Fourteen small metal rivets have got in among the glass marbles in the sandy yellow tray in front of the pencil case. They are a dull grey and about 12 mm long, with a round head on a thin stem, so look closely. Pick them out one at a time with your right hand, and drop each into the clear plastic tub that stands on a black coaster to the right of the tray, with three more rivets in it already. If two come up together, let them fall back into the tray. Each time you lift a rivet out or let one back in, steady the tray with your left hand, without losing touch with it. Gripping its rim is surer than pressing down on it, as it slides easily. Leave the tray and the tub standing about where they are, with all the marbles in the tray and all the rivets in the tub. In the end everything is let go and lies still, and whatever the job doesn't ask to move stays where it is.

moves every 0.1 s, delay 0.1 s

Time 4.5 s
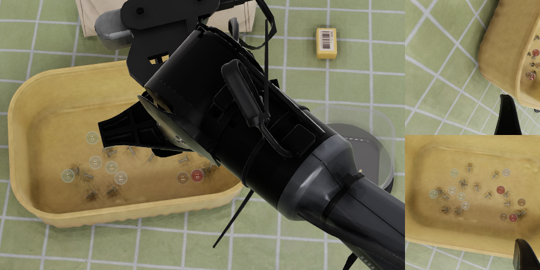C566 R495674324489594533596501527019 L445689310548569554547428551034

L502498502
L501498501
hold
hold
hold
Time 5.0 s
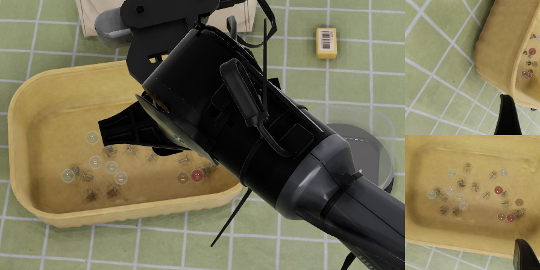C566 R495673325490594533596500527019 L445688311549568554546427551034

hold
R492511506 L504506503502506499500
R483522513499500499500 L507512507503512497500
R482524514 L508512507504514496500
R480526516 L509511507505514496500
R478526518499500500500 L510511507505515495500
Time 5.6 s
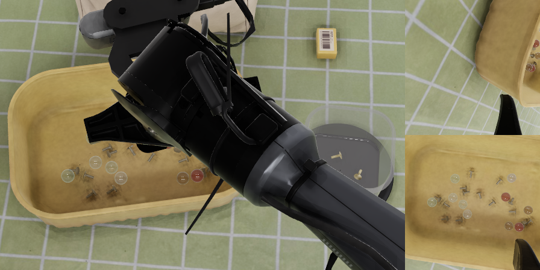C566 R491680328492595532596499527019 L447692313557565549548424544034

R476526520 L510512507505515496500
R477530519 L511512507504513496500
R480531516498500500500 L512511507504512496500
R482529514 L512510506503510497500
R486521509 L510507504503508498500
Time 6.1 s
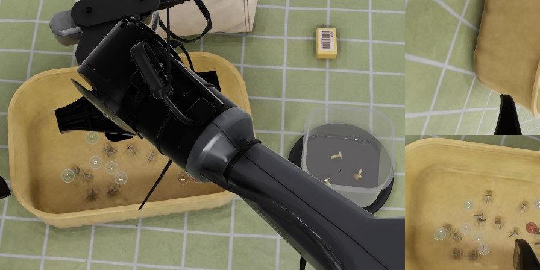C566 R483693336493595531596498526019 L451697316569560541550420532034

R490518505 L510505502502505498500
R492515503 L509503502
R493514503 L508502501
R493512503 L507502501
R493509503 L506502500
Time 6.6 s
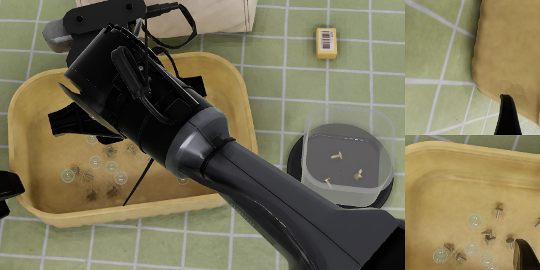C566 R481701338495596529596497526019 L453700318572557539550418528034

R492507503 L505502500
R493507503 L505502500
R493507502 L505502501
R493507502 L504503501
R494505502 L503503501
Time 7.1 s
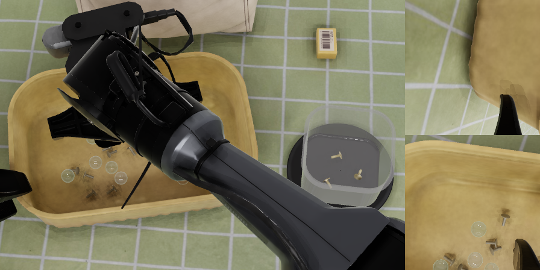C566 R480705339495595529596497526019 L455700318573557539550418527034

R495502502 L502502500500500501495
R496500502 L501502499500500501495
R496498501 L501502499500500502495
R495498501 L501502499500500502495
R496498501 L501501499500500501495
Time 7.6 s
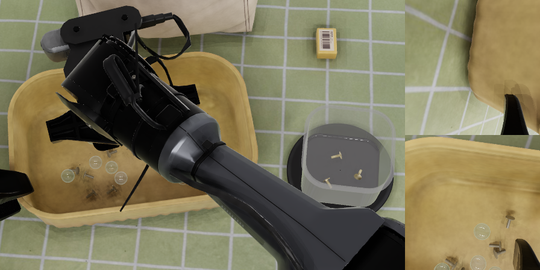C566 R479707339495595529596497527019 L455700318573557539550418527028

R497498500 L500500499500500501495
R498499500 L500500499500500500495
L500500499500500500495
L500500499500500500495
L500500499500500500495
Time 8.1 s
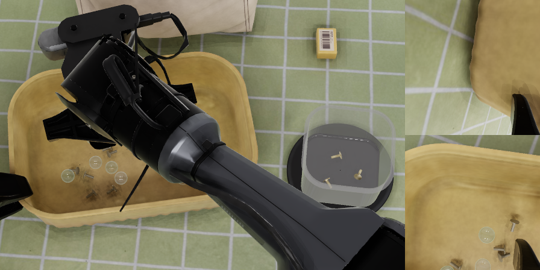C566 R478706339493595530596499527019 L455701318572557539550418527019

L500500499500500500495
L501499499500500500495
L501499499500500500495
L500500499499500500495
L500500500499500499495
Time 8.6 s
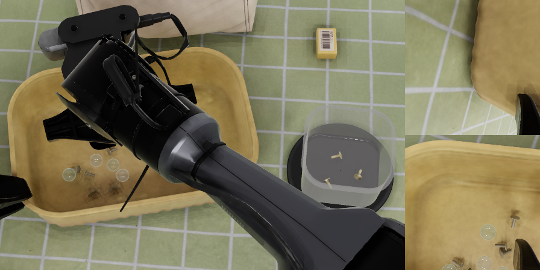C566 R478706339493595530596499527019 L455701318572557539551418527014

L500500500499500499495
L500500500499500500495
L500500500499500500509
hold
hold
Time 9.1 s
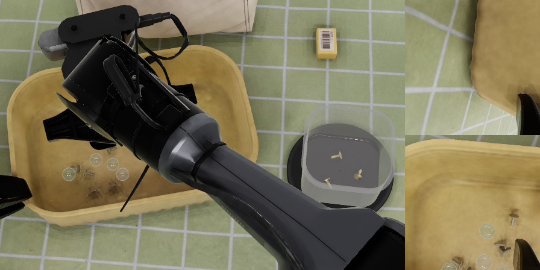C566 R478706339493595530596499527019 L455701318572557539551418527013

hold
hold
hold
hold
hold
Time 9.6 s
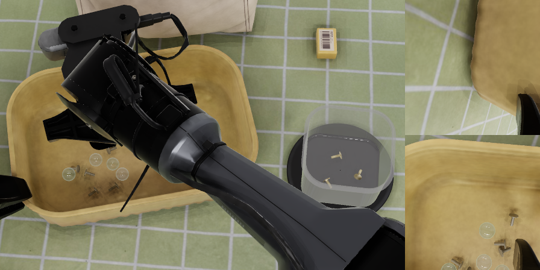C566 R478706339493595530596499527019 L455701318572558538551418527013

R494502506
R489505512
R489507512
R493511509
R498515505498500497500
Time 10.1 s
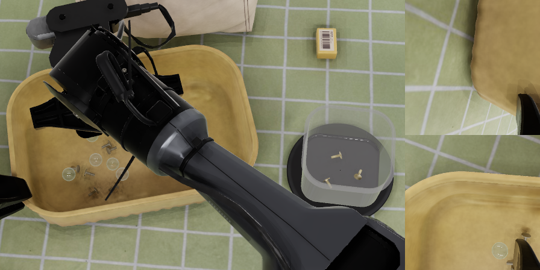C566 R474707343491595531597501526019 L455701318572558538551418527013

R501517502498500497500
R503517500
R503515500
R502513501
R501513501
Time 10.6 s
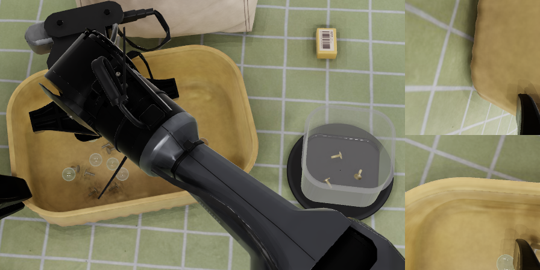C566 R474711343493595530597499526019 L455701318572558538551418527013

R501514501
R502515501
R502513501
R502509502
R501506502
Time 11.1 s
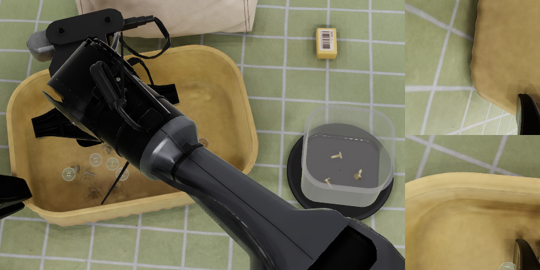C566 R474715343493595529596499527019 L455701318572558538551418527013

R502506502
R502505502
R502506501
R502505501
R502505501
R502505501
R502505501
R502504501
R502504501500500499495
R501504500500500500495
R501504500499500500492
R501504498499500500493
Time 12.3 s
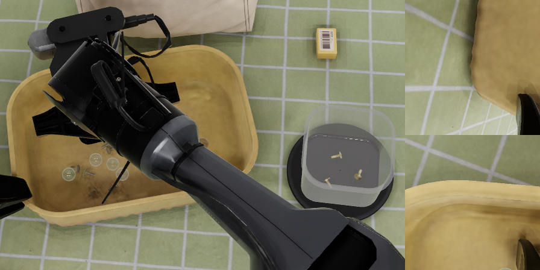C566 R474715344492595531596499526013 L455701318572558538551418527013

R501504497499500499495
R499504496499499499495
R499504496499499499495
R499503496499499499495
R499503496499499499506
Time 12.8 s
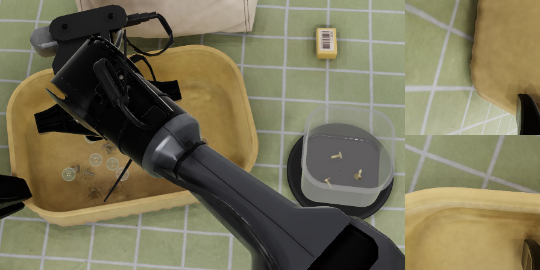C566 R474715345492595531597499526007 L455701318572558538551418527013

R500496496
R500489497
R503468497500500501500
R504447497502500502500
R516432494502500503500
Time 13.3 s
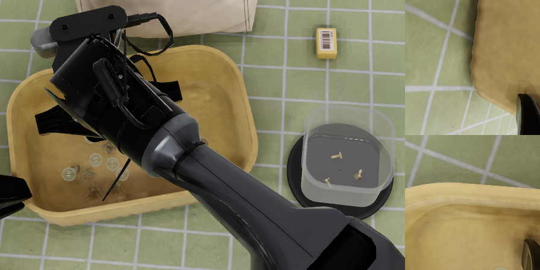C566 R475714344494595529597498526007 L455701318572558538551418527013

R527421493502499503500
R522438497503499503500
R514459502503500503500
R505476502502500502500
R502482502
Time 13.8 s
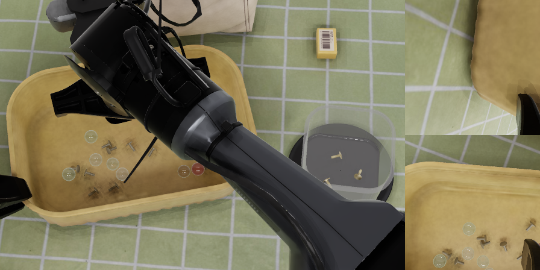C566 R482697341494595529597498526007 L455701318572558538551418527013

R501481502502500502500
R500480502502500503500
R500481503502500503500
R499484503502500503500
R499490502
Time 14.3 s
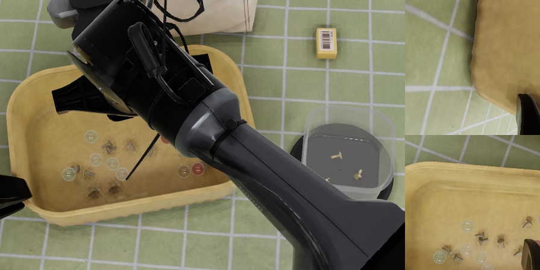C566 R482695341493595530596499526007 L455701318572558538551418527013

R500496501
hold
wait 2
R514501497499497499500
R529502494497495497500
R531502495497495498500
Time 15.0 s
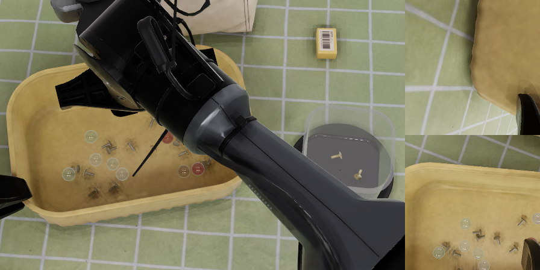C566 R484693341492595529596499528007 L455701318572558538551418527013

R534504495497494498500
R536505493497493498500
R537505492497492497500
R538504493496492497500
R539504492496492497500
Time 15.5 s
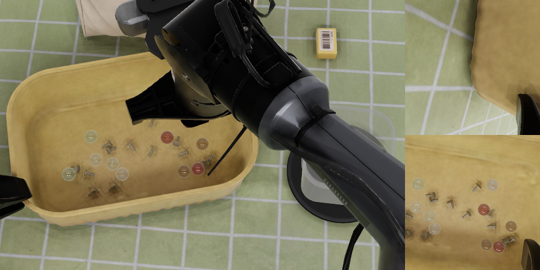C566 R500692337494597523593497536007 L455701318572558538551418527013

R539505492496493498500
R540505492496493498500
R540505492496492497500
R539505491496492497500
R539507491496492497500
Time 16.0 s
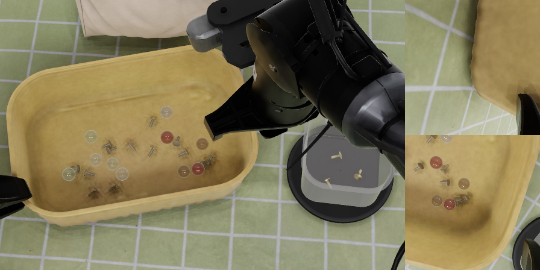C566 R518692333496599516589497545007 L455701318572558538551418527013

R540509491495492497500
R537510492495493497500
R528520493496494498500
R521529494497495498500
R511532497498496499500
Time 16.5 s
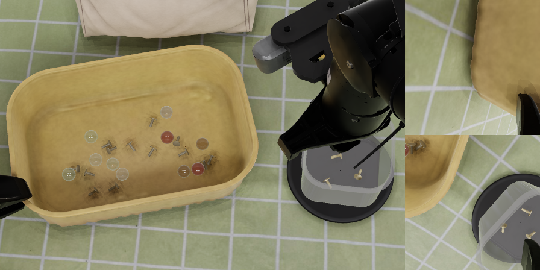C566 R533696329498600509584497554007 L455701318572558538551418527013

R504530499
R500523500500499500514
R500519499499500500508
R500510498499500500508
R500504498
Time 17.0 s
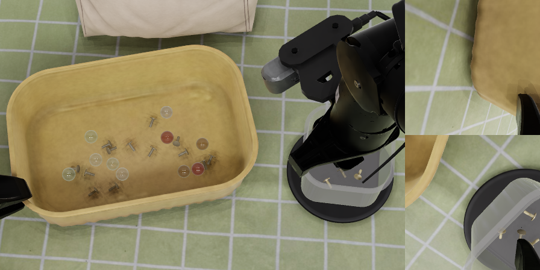C566 R535702329498600509583497556016 L455701318572558538551418527013

R492488498499498500500
R484472498499497501500
R470474499500493502500
R459484499501489502500
R455496499501487502500
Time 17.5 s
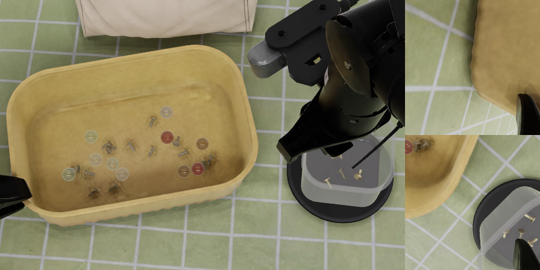C566 R530695331496599510581497559019 L455701318572558538551418527013

R454503499500487502500
R455506499500487502500
R454505500500487502500
R454505500500487502500
R454505499500487502500
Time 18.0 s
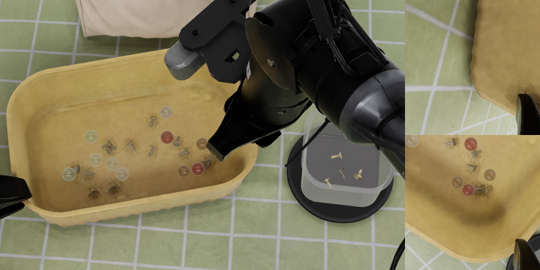C566 R511693333490599513569498573019 L455701318572558538551418527013

R455505499500487502500
R455509499501488502500
R456512499500488501500
R461514499500490501500
R471513498499492500500
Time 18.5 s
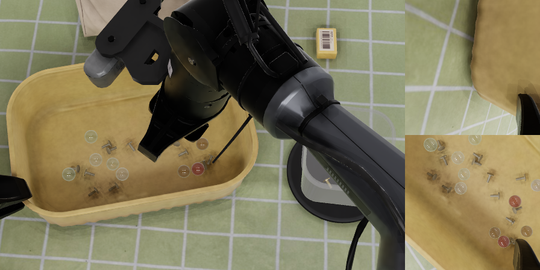C566 R495694334484598513557498582019 L455701318572558538551418527013

R481517497499496500500
R488520498
R491522498
R490520499
R491518499
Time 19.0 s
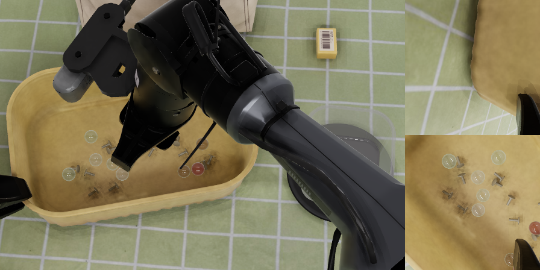C566 R487699334484598511551499586019 L455701318572558538551418527013

R492517499
R492516499
R493516499
R493516498
R494513499
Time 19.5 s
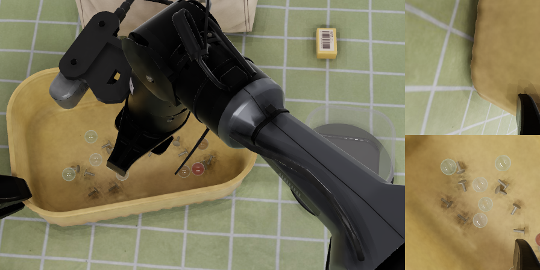C566 R486703335484598511550499586019 L455701318572558538551418527013

R495511499
R496509498
R496508498
R496508498
R496508498
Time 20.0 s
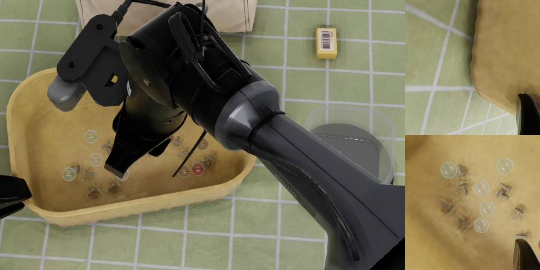C566 R485704335483598511550499586019 L455701318572558538551418527013

R497507498
R498504498
R500502499
hold
hold
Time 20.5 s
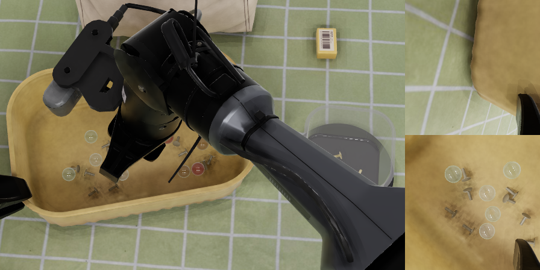C566 R484706334483598511551499586019 L455701318572558538551418527013

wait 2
R493505502500500500505
R487511505500500500505
R488515505
R493516502
R497515501
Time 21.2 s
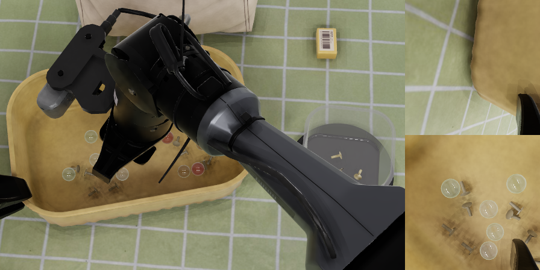C566 R481711335484598511551499586023 L455701318572558538551418527013

R496515502
R498511502501499500495
R499506500500499500495
R500502500500499500491
R501503499500500500491
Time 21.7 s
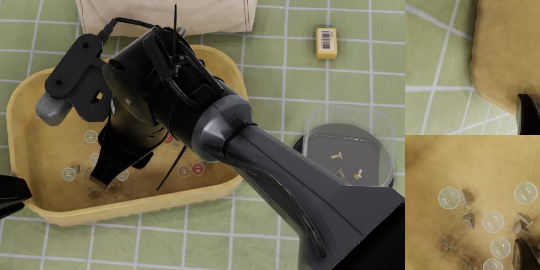C566 R480715336483598511551499586018 L455701318572558538551418527013

R500503499500500500492
R501503498499500499494
R501503498499499499495
R501502498499499499495
R501502498499500499495
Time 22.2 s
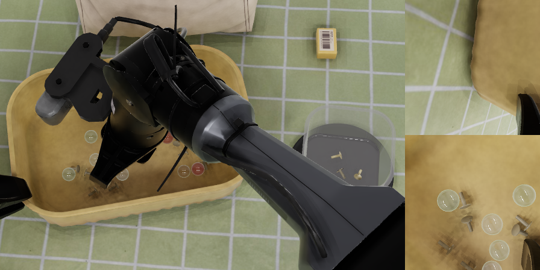C566 R480715336482598512551499586007 L455701318572558538551418527013

R501502498499500499495
R502497498499500499506
R502491499
R503470499
R504449499
R516435500502500502500
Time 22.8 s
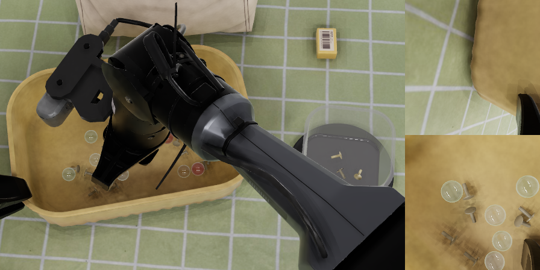C566 R481713335485598509550500586007 L455701318572558538551418527013

R528428501505500504500
R524446504505500504500
R515470505504501503500
R505487503
R502493501
